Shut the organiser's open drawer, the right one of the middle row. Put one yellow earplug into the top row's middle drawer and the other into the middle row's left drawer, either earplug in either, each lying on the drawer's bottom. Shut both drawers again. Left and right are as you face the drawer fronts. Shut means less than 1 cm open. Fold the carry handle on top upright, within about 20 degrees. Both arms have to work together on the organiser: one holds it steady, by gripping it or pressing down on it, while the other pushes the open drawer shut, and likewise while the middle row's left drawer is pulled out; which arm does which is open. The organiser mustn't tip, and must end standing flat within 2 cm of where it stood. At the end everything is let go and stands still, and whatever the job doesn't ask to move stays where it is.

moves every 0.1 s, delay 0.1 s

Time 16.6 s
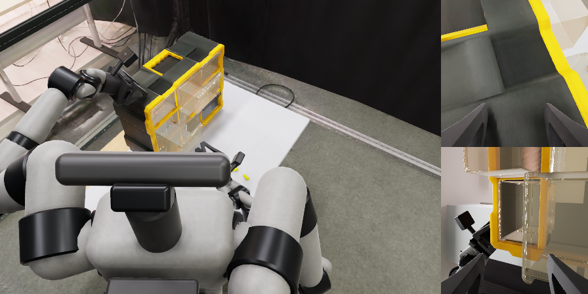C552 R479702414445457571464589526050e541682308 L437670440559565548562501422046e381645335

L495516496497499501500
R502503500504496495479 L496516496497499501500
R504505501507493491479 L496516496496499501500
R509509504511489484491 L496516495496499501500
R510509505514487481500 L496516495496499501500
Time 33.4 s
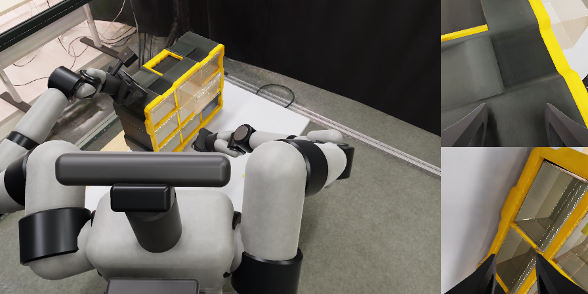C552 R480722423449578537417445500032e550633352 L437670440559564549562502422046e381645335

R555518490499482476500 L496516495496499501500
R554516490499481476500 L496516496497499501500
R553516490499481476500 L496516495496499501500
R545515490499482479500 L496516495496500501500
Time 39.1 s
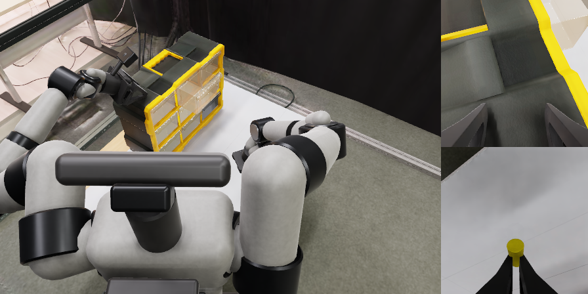C552 R516734415491598516407498465005e545625356 L437670440559564549562502422046e381645335

R483438525500518503500 L496516496496499501500
R484439522499519503500 L496516495496499501500
R484439521498518503500 L496516495496499501500
R483438522499518502500 L496516495496499501500
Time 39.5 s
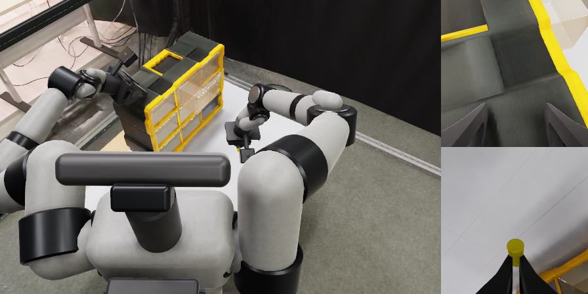C552 R508708424491599515400492494005e545612356 L437670440559564549562502422046e381645335

R482438522499518502500 L496516495496500501500
R481438522499519503500 L496516495496500501500
R479439525499520503500 L496516496497499501500
R477441526499520503500 L496516496497499501500
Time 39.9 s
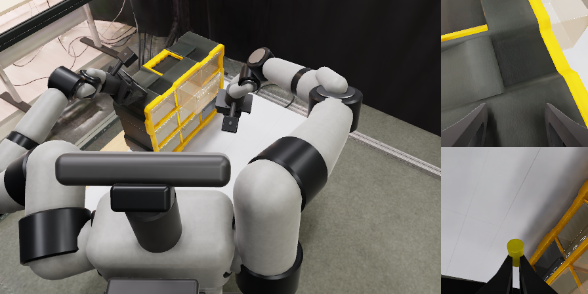C552 R502685431492599512403490522005e542603357 L437670440559564549562502422046e381645335

R468450531499519503500 L496516496496499501500
R460459535499518503500 L496516495496499501500
R451476537499516503500 L496516495496499501500
R447490537498514503500 L496516495496499501500
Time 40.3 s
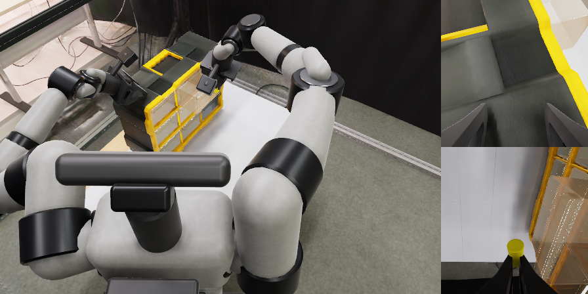C552 R489666446492599514413486548005e530600361 L437670440559564549562502422046e381645335

R457514525498509502500 L496516495496500501500
R468533510497504501500 L496516495496500501500
R484538502 L496516496496499501500
R495536497 L496516496497499501500
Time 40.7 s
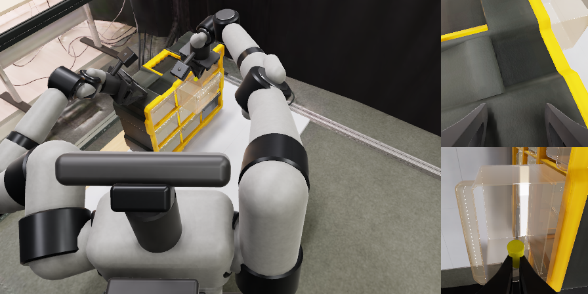C552 R477673454491599513419485556005e514606367 L437670440559564549562502422046e381645335

R502527496 L495516496497499501500
R503517497 L496516495496499501500
R506512498 L496516495496499501500
R508509499 L496516495496499501500
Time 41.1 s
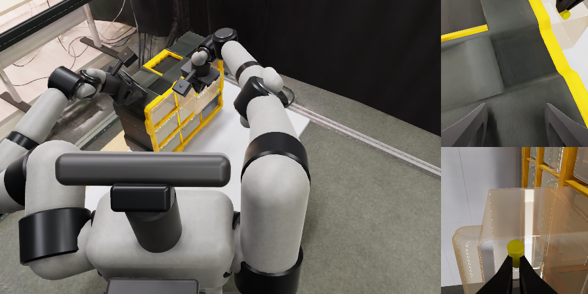C552 R479684451492599510418487556005e514612367 L437670440559564549562502422046e381645335

R505511501e509506499 L496516495496500501500
R503513503e505510501 L496516495496500501500
R501516502 L496516496497499501500
R498517501 L496516496497499501500
